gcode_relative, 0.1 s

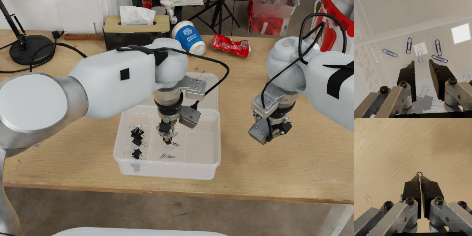R 611 -233 96, 15 -4 -99, 66 75 7, 6. L 640 19 52, 10 1 -99, -98 20 -10, 18. Camera 8 -15 865, 66 1 -75, 4 -100 1

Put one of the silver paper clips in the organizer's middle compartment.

T1 G91 G1 X0.1 Y5.0 Z1.7 A0.0 B0.0 C0.0 S0.0
T2 G91 G1 X-2.0 Y1.1 Z11.8 A-0.3 B0.3 C0.1 S18.0
